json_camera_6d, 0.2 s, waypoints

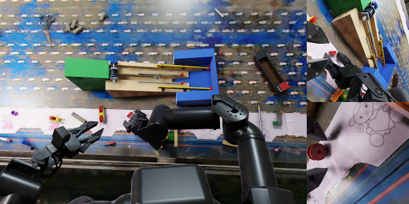R -107 76 1107, -30 -14 95, -71 69 -12, 55. L -223 104 919, 60 -37 71, 69 69 -22, 31. Camera 1102, -7 -24 -97
{"right": {"position": [-0.107, 0.076, 1.107], "rotation": [0.640, 0.706, 0.305, -0.710, 0.694, -0.118], "gripper": 0.055}, "left": {"position": [-0.223, 0.104, 0.919], "rotation": [0.413, -0.623, -0.664, 0.689, 0.691, -0.219], "gripper": 0.031}}

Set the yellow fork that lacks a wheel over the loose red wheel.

{"right": {"position": [-0.106, 0.076, 1.107], "rotation": [0.640, 0.706, 0.305, -0.710, 0.694, -0.118], "gripper": 0.057}, "left": {"position": [-0.223, 0.104, 0.919], "rotation": [0.414, -0.623, -0.664, 0.689, 0.691, -0.219], "gripper": 0.032}}
